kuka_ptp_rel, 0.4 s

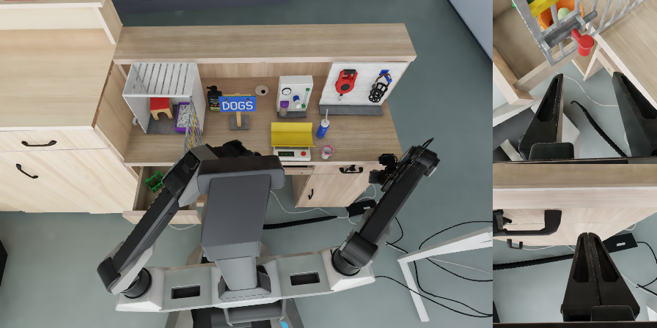R joints -45 155 -50 -61 32 -27, 336 -585 -41, 71 -7 -70, -9 -100 0, 0. L joints -54 147 -114 71 54 -112, 327 82 153, 50 57 -65, 75 -66 0, 40. Camera -109 -16 997, 46 -3 -89, -10 -100 -2

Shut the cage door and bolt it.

L: PTP_REL {A1 3.61, A2 -0.97, A3 8.15, A4 -12.13, A5 0.69, A6 6.10}
L: GRIP(39.5)
